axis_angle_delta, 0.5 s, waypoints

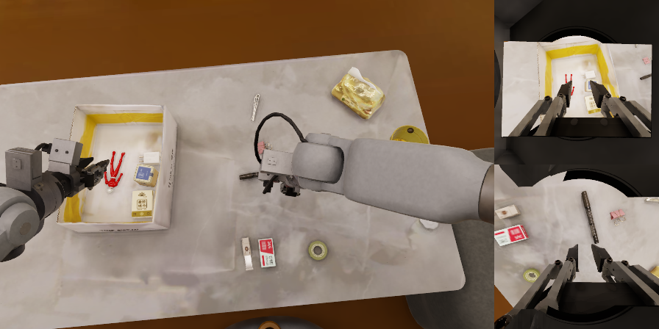R 524 -73 89, 15 9 -98, 96 -24 13, 27. L 583 347 198, 55 -17 -82, -26 -96 3, 37. Camera 317 37 955, 29 -3 -96, -10 -100 0

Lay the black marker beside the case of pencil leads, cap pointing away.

right position: 4.4 4.3 -1.9; rotation: -0.30 0.39 0.87 20.1; gripper: 2.7
left position: -6.1 -5.4 -0.1; rotation: -0.26 -0.34 -0.90 6.6; gripper: 3.8
